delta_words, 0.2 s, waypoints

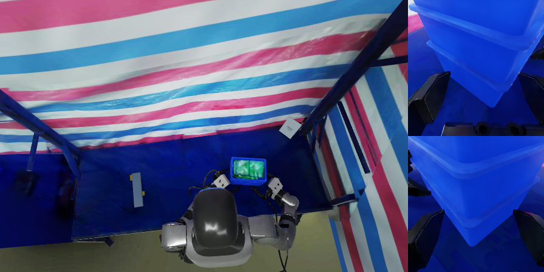R 227 1129 238, -72 29 63, 67 1 75, 80. L 117 1128 246, 79 30 53, 56 -1 -83, 81. Camera 1153, -1 93 37, 100 1 0

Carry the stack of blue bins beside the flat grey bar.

R left 24 up 33 away 5 tipaway 5 ccw 6 tipleft 2 close 5 L right 17 up 38 near 6 tipaway 3 cw 4 tipright 4 close 7
